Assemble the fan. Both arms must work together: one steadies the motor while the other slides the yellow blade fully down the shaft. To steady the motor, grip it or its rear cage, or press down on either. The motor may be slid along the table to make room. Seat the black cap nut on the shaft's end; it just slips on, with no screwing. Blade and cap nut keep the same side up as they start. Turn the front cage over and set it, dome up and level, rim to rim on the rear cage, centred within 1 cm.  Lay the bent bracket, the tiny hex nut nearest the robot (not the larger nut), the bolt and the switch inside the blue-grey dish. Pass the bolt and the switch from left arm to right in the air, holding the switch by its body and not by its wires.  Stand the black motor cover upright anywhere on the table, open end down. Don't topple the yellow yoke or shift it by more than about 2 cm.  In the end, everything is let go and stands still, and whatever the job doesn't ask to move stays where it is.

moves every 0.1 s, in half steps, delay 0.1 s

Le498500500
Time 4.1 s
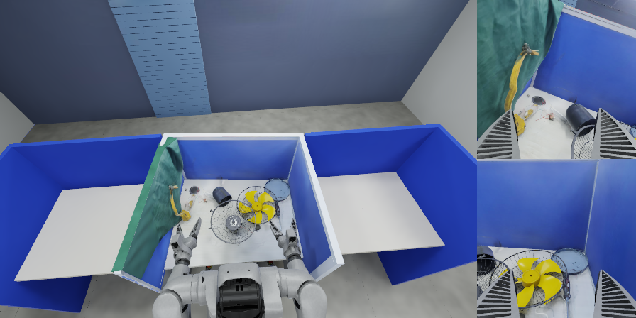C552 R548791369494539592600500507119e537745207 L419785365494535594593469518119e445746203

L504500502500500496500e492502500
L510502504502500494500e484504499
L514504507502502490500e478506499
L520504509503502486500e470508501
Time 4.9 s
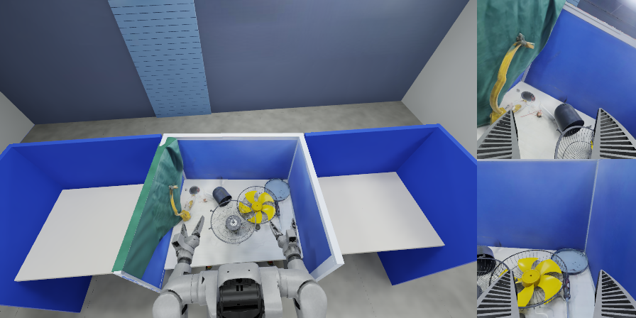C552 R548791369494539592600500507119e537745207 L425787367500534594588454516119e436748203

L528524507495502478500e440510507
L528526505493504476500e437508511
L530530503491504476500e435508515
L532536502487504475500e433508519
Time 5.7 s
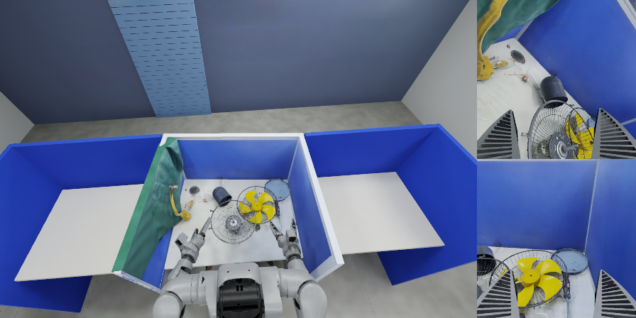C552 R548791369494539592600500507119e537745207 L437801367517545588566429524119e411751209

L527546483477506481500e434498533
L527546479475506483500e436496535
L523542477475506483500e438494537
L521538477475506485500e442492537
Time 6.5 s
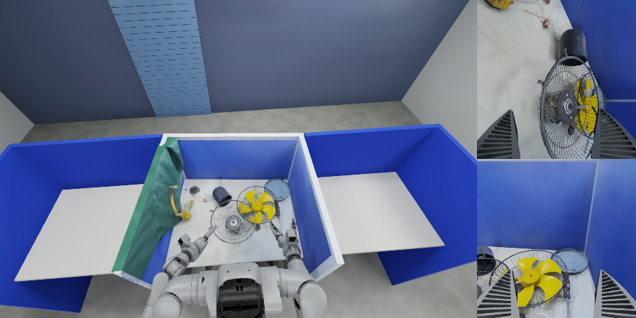C552 R548791369494539592600500507119e537745207 L448817357538565565550426545119e389749222

L509518476482506493500e469490528
L507514480484506495500e473492525
L505508484488504497500e479492521
L503506488492502498500e485494513
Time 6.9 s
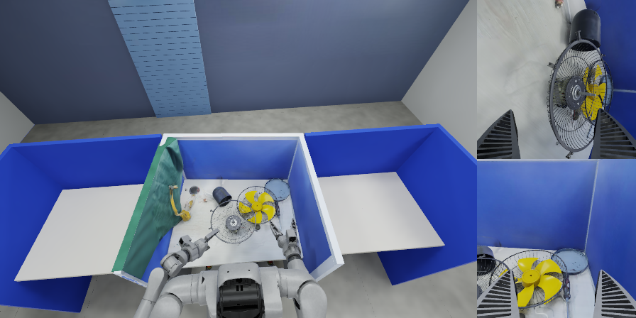C552 R548791369494539592600500507119e537745207 L450820352544570555548429552119e383747227

L500504494494502498500e492496508
L498504496e496498506
hold
hold
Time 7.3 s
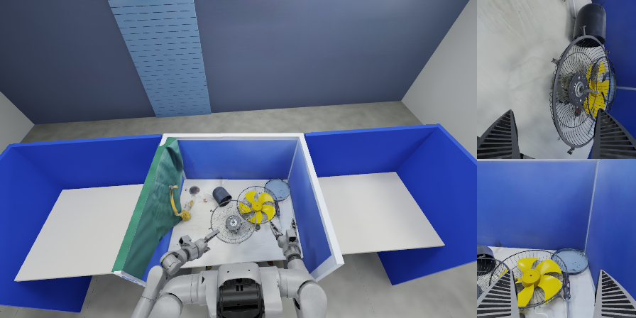C552 R548791369494539592600500507119e538747209 L450820351546572553547430554119e381746229

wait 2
R482524543496492500494 L504508504500500500494
R462546584490486498494 L509514510500500500494
R453550608490482498488 L511516517500498502488
R450546612492482498490 L509516520502498502488e483502529
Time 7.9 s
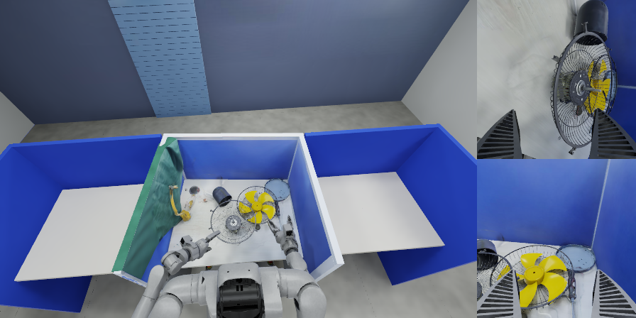C552 R544799378489544589599500513110e542761219 L452822351546572552548431554110e381747230

R453548608492482498491 L509516520502498500488e478496531
R455550604492482498500 L507520516500500502488
R457552596492484498500 L507518518500500502488
R457554592492484498500 L507516520502498502488
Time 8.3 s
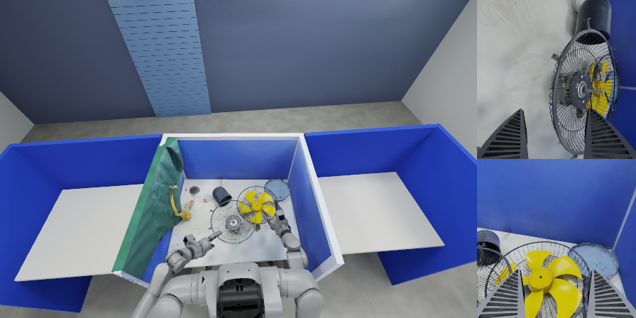C552 R536810398479550584597500524098e549781246 L455826354546572552548431554089e378748235

R460556588492484498500 L507518518502498500488
R462556588492486498500 L509516518500498500488e491508526
R475530555496492500500 L505508516500498500488e489502521
R491504522 L500500510502500502488
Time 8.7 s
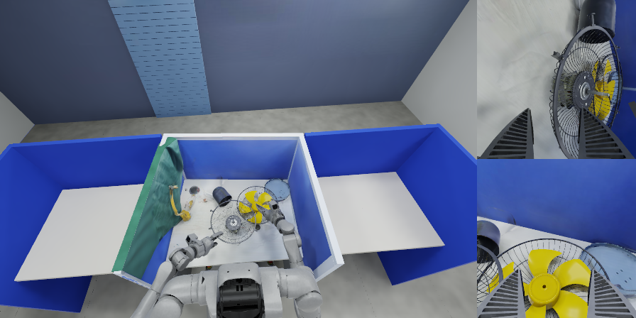C552 R529822414473555579594500533098e552787265 L457830357545572552548431555069e378751239

R494498502 L498500504502500500488
R494500500 L500500504502500500488
R496500500 L500500502500500500488
R496500500 L500500502500500500488
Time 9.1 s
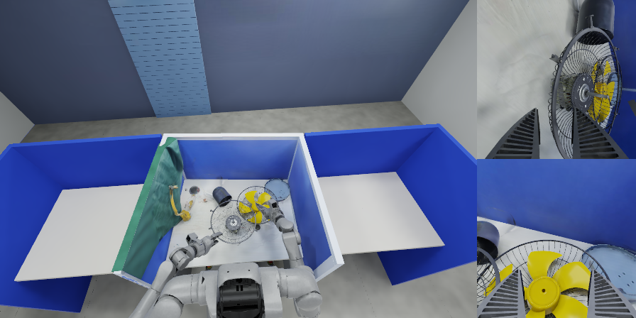C552 R528822415472556578594500533098e552787268 L457830358545572553548431554048e377751240

L500500500500500500488
L500500500500500500488
L500500500500500500488
L500500500500500500488
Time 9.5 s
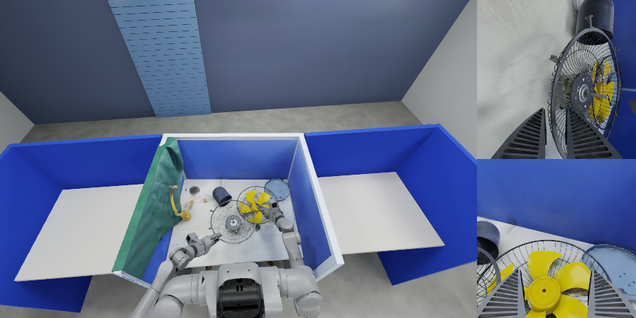C552 R528822415472555578594500534098e553787268 L457830358545572553548431554027e377751240

L500500500500500500488
L500500500500500500489
L500500500500500500492
L500500500500500500493
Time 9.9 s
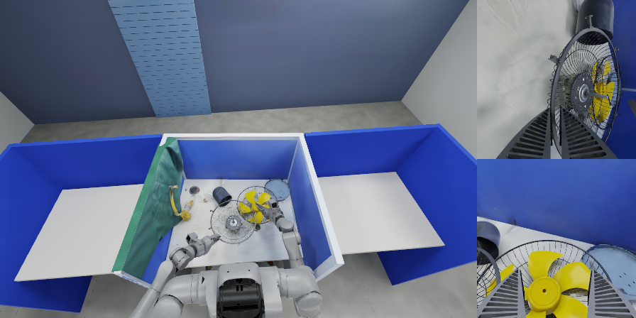C552 R528822415472555578594500534098e553787268 L457830358545572553548431554012e377751240

L500500500500500500494
L500500500500500500494
L500500500500500500495
L500500500500500500504
L495500488500496500500
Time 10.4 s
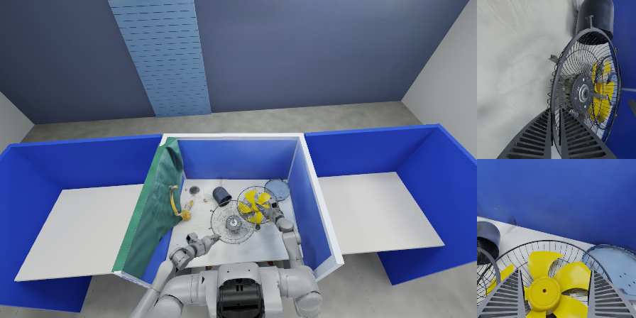C552 R528822415472555578594500534098e553787268 L457830358545572553548431554010e378750240

L491500476500492500500
L486500461500488500500
L482500455500488500500
L483500447498488498500
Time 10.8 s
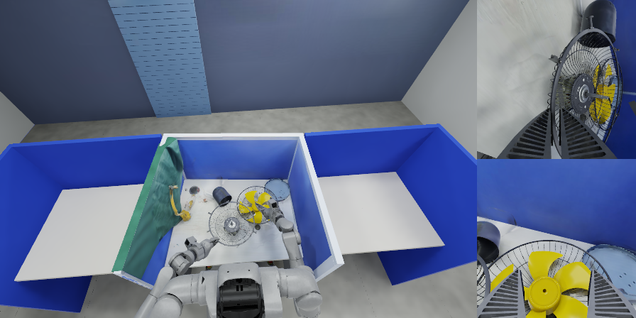C552 R528822415472555578594500534098e553787268 L454830353542572555545431556010e380747233

L483502445498488498500
L481502443500488500500
L479502441500488500500
L481502443498488498500
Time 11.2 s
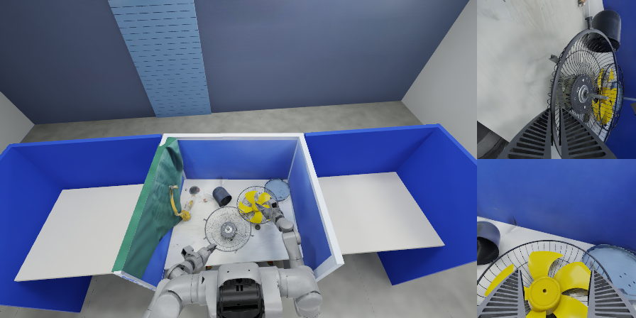C552 R528822415472555578594500534098e553787268 L451830343538572559541430559010e384740220

L481502447498490498500
L482502455498492500500
L486502461
L491500478
